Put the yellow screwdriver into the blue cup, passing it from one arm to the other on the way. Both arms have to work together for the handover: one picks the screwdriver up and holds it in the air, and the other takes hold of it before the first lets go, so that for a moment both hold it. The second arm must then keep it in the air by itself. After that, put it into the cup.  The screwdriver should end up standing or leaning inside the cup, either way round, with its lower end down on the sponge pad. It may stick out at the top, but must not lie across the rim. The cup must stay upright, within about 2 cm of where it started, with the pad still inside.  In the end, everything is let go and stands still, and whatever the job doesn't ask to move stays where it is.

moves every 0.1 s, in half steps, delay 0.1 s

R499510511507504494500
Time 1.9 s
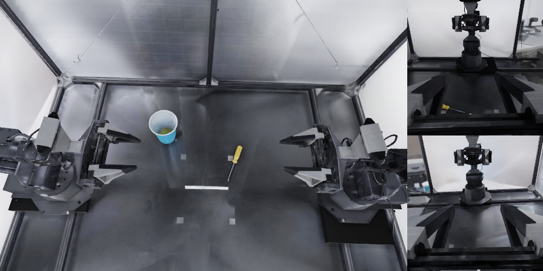C565 R546627298400496505504501600058 L466627300600496498498497400057

R495520522511506487500
R492534535517512479500
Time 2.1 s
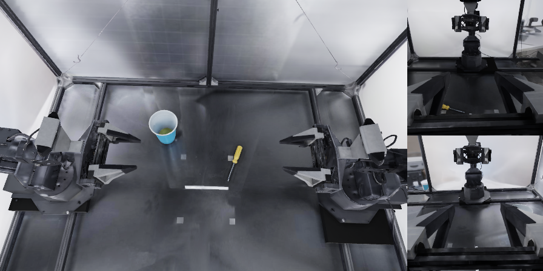C565 R546628298400497505505500600058 L466627300600496498498497400057

R490538544522516474500
R488536544526516471500
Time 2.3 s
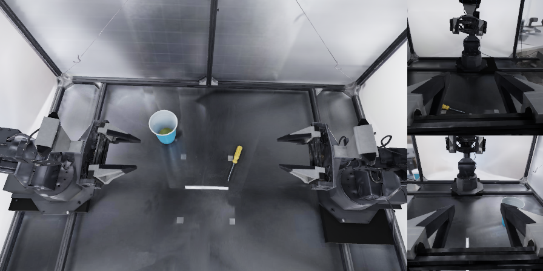C565 R545631301400503508508495600058 L466627300600496498498497400057

R486530545523514469500
R486530545521512470500
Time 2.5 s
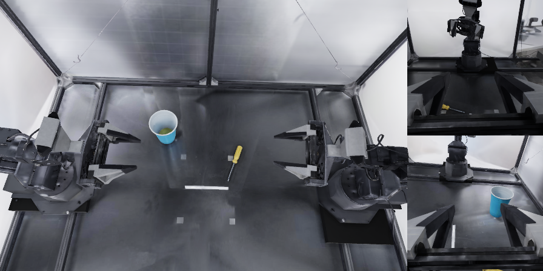C565 R544637305402515514511482598058 L466627300600496498498497400057

R486528545519512470500
R488528542519508468495
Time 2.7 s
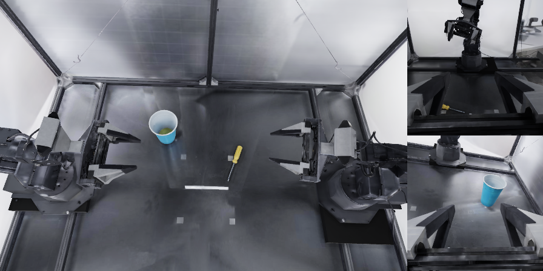C565 R543642309405524518512474596058 L466627300600496498498497400057

R487528540521506468495
R487528538520502466500
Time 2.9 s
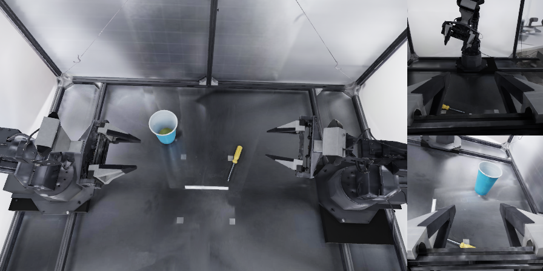C565 R543646313408533521510467594055 L466627300600496498498497400057

R487528540520500466500
R487528538520496466500
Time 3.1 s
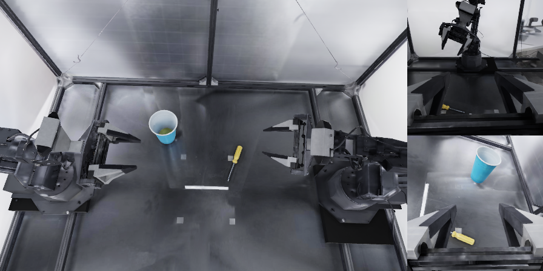C565 R542649315411540523507462592054 L466627300600496498498497400057

R487528538517494467500
R488530534510490467500
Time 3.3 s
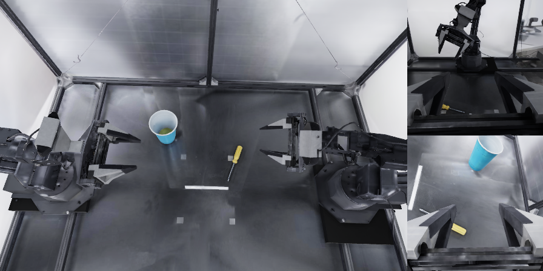C565 R541654319418551525498453588054 L466627300600496498498497400057

R487530532508490467500
R487528530505488470500
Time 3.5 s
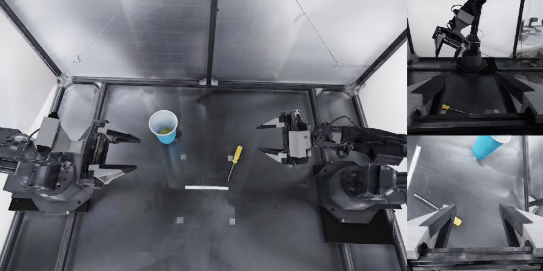C565 R541659322424560524488450586054 L466627300600496498498497400057

R486528528505484470500
R486528528504482468500
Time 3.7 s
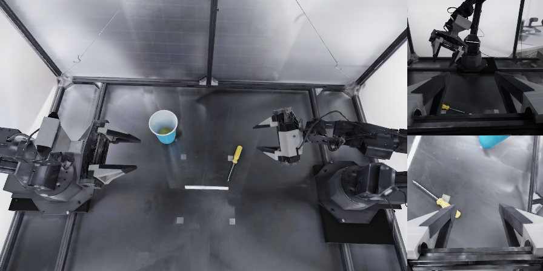C565 R540663324430568522478450584054 L466627300600496498498497400057

R488528526504482468500
R487528524503480470495
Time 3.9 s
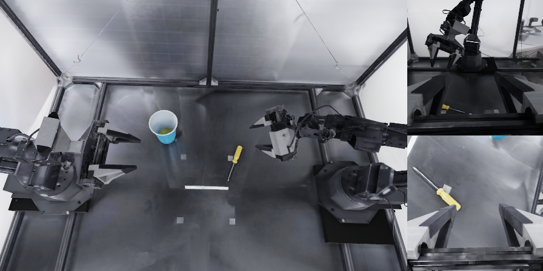C565 R540667326436575518467452581054 L466627300600496498498497400057

R489528523502480468495
R489528521501478471500
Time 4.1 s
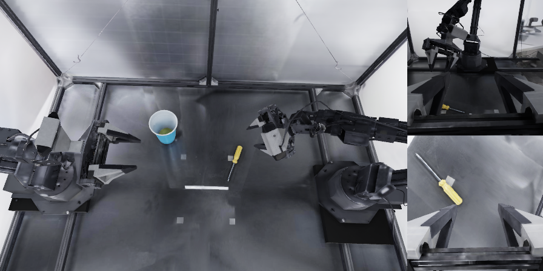C565 R539671328444581515456455578050 L466627300600496498498497400057

R488526517499476471500
R489528515497476472500
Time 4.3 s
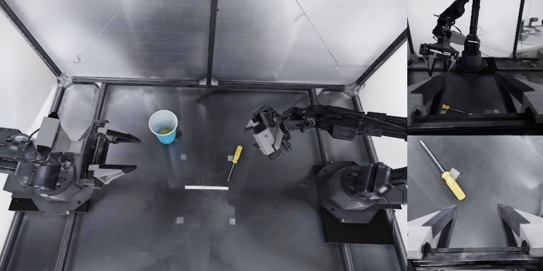C565 R539675329452587511445461574049 L466627300600496498498497400057

R489526513496474474500
R488526511494472475500
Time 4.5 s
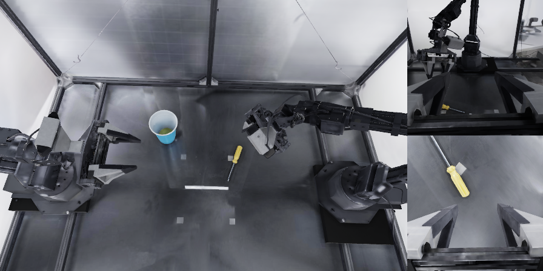C565 R538679330460591506436467569049 L466627300600496498498497400057

R490526511490472478500
R489524507488472478500
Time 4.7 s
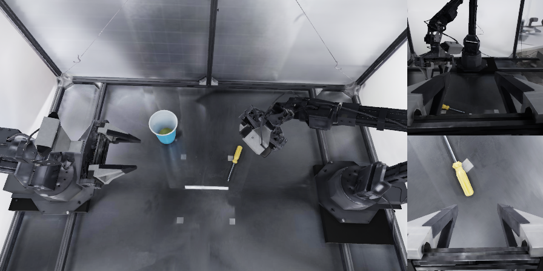C565 R538682330466594502429473565049 L466627300600496498498497400057

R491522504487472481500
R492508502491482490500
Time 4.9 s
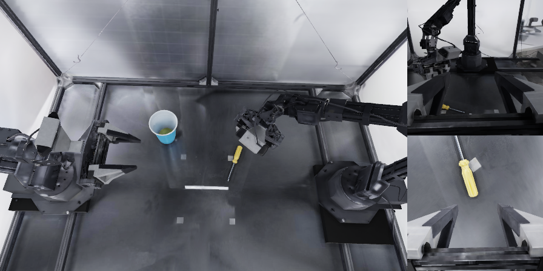C565 R537687331476597494419484556049 L466627300600496498498497400057

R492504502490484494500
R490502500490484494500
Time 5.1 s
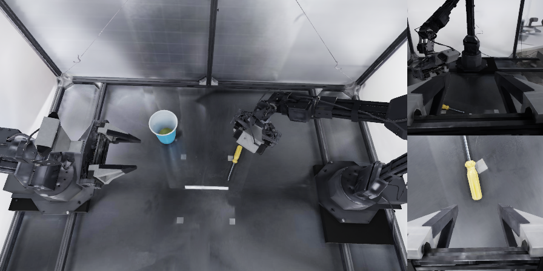C565 R537689331481597489415489551049 L466627300600496498498497400057

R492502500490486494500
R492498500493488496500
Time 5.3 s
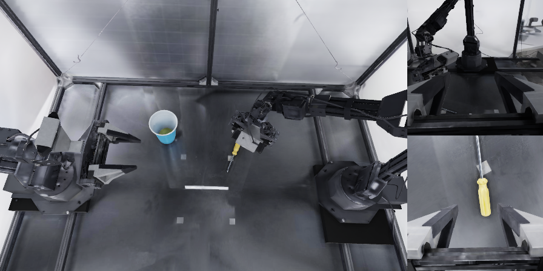C565 R537691331484598485412493547049 L466627300600496498498497400057

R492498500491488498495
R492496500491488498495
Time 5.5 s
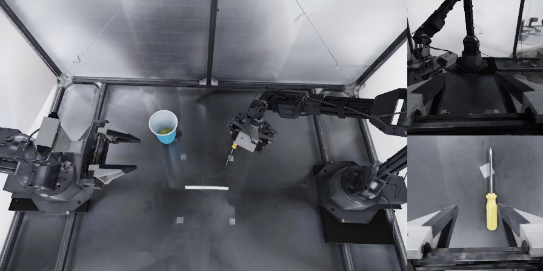C565 R537692330487598482410496544049 L466627300600496498498497400057

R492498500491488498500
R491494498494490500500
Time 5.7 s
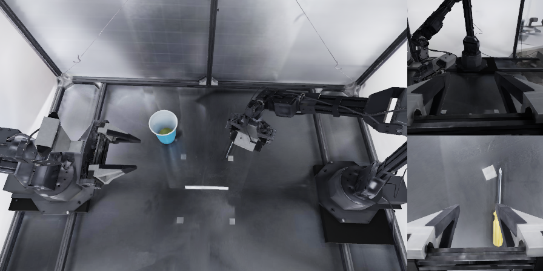C565 R537694330490597479408499540045 L466627300600496498498497400057

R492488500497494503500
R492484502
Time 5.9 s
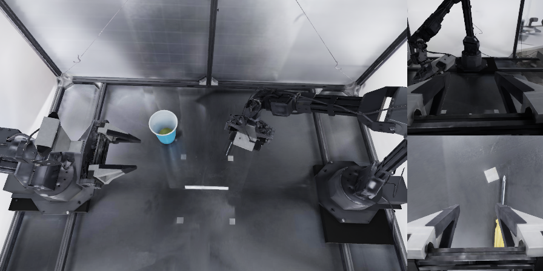C565 R537695330492597476407501537045 L466627300600496498498497400057

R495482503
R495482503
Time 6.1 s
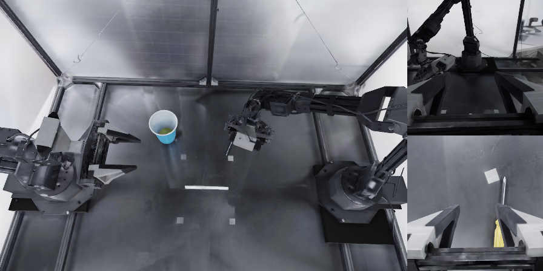C565 R537696330492597475407502536045 L466627300600496498498497400057

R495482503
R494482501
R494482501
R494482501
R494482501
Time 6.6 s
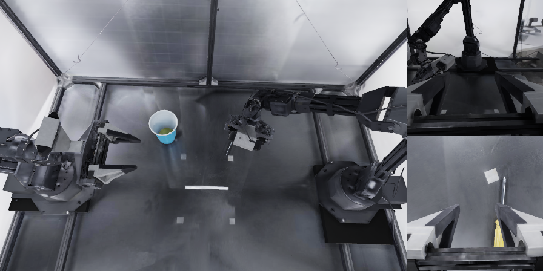C565 R537696330492596475407502536045 L466627300600496498498497400057

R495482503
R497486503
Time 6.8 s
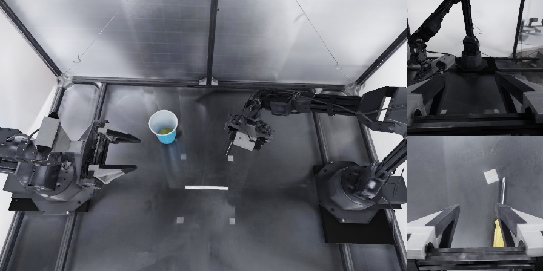C565 R537695329492596475407501536045 L466627300600496498498497400057

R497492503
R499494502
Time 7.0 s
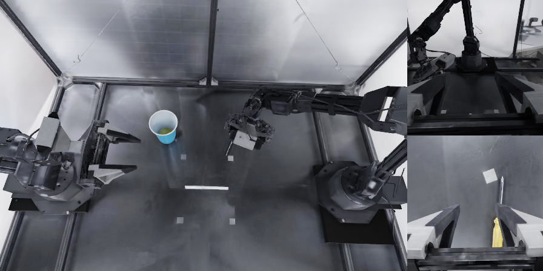C565 R536694330491596475407501536045 L466627300600496498498497400057

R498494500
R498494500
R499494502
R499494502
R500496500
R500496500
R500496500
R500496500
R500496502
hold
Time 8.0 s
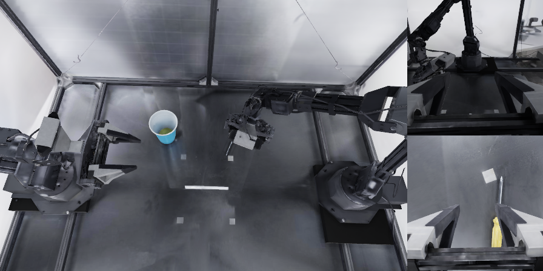C565 R536694330491596475407500536045 L466627300600496498498497400057

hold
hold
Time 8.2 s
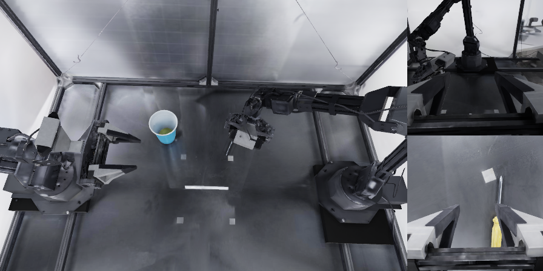C565 R536693330490596475407500536045 L466627300600496498498497400057

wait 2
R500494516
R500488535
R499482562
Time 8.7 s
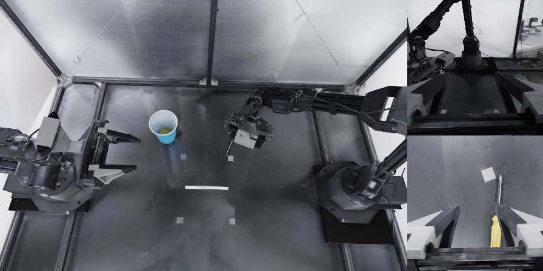C565 R536693330490596475407500536045 L466627300600496498498497400057

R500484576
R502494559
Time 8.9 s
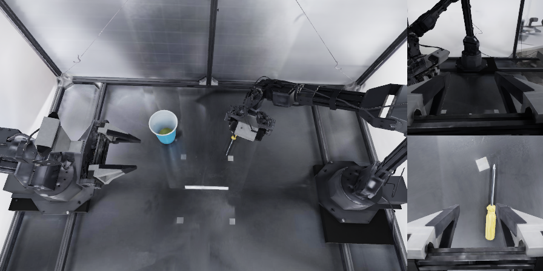C565 R536690337489596476407498536045 L466627300600496498498497400057

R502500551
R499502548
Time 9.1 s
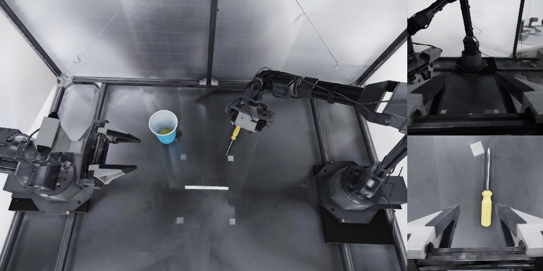C565 R536688343489596476407498537045 L466627300600496498498497400057

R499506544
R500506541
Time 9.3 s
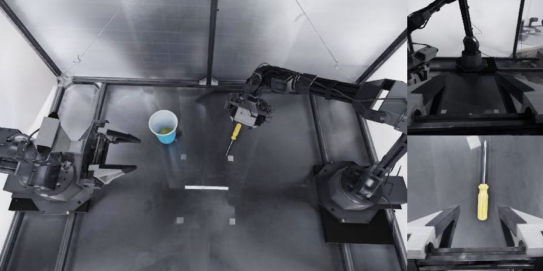C565 R536688346489596476407498536045 L466627300600496498498497400057

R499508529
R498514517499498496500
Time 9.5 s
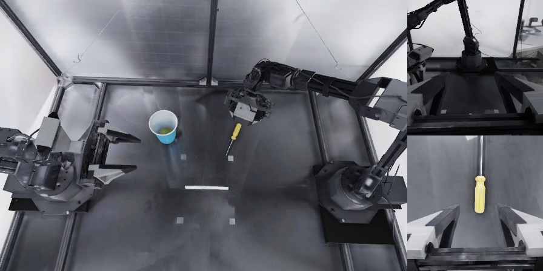C565 R536688349489596476407499536045 L466627300600496498498497400057

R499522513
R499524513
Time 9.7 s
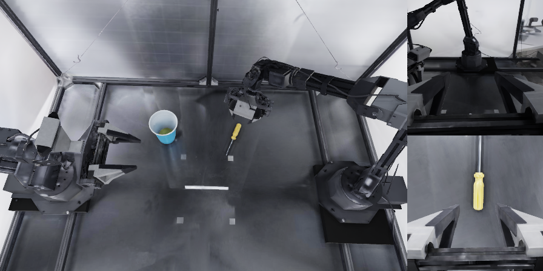C565 R536688351490596476407499536045 L466627300600496498498497400057

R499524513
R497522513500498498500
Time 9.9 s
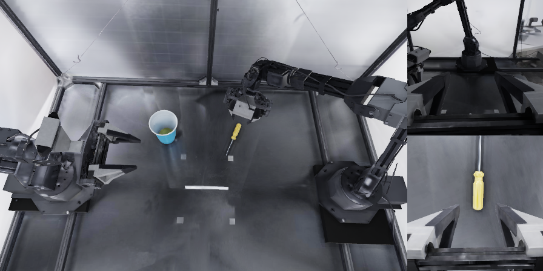C565 R536690351490596475407500536045 L466627300600496498498497400057

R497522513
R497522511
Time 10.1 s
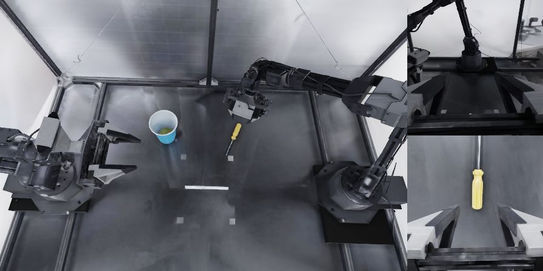C565 R536691352490596475406500535045 L466627300600496498498497400057

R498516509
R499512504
